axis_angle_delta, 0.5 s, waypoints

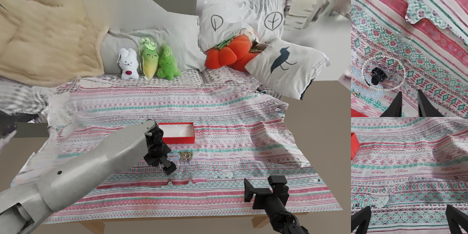R 442 -246 107, 94 1 -35, 0 -100 -1, 89. L 539 129 64, 1 -4 -100, -62 78 -4, 18. Base. Camera 155 61 720, 71 0 -70, 0 -100 1

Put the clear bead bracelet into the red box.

right gripper: 8.9
left position: 0.1 -1.0 -0.4; rotation: 0.50 0.21 -0.84 5.2; gripper: 1.8
base: 0.0 0.0 0.0
